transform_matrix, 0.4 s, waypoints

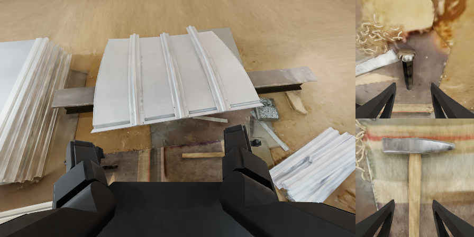R 470 -246 63, 2 -18 -98, -100 -4 -1, 56. L 408 378 63, 4 -14 -99, 99 13 2, 52. Base. Camera 218 25 808, 50 0 -86, 0 -100 1
right matrix: 0.034 -0.999 0.020 0.470 -0.982 -0.037 -0.183 -0.246 0.184 -0.014 -0.983 0.063; gripper: 0.056
left matrix: -0.121 0.992 0.041 0.408 0.982 0.125 -0.141 0.378 -0.145 0.024 -0.989 0.063; gripper: 0.052
base: 0.000 0.000 0.000

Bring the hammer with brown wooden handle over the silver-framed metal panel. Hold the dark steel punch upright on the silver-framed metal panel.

right matrix: 0.032 -0.999 0.018 0.471 -0.980 -0.035 -0.195 -0.256 0.196 -0.012 -0.981 0.019; gripper: 0.048
left matrix: -0.126 0.991 0.035 0.403 0.981 0.129 -0.145 0.380 -0.148 0.017 -0.989 0.021; gripper: 0.048
base: 0.000 0.000 0.001
